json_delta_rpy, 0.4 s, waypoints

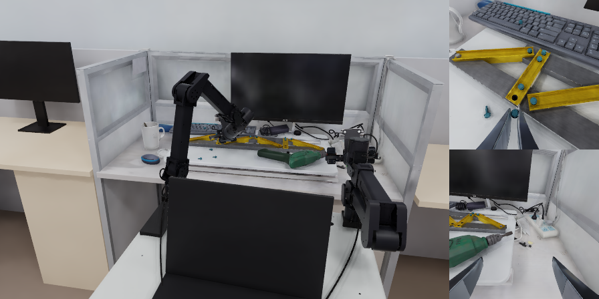R 243 -293 111, 99 2 -11, 3 -99 11, 88. L 402 220 47, 63 48 -61, 61 -79 1, 9. Camera -964 -97 593, 90 20 -39, 22 -98 1

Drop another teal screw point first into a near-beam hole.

{"right": {"position": {"x": 0.0, "y": -0.1, "z": 0.2}}, "left": {"position": {"x": 1.5, "y": 2.0, "z": 5.8}, "rotation": {"roll": 0.7, "pitch": -1.2, "yaw": 0.5}, "grip": 0.00}}
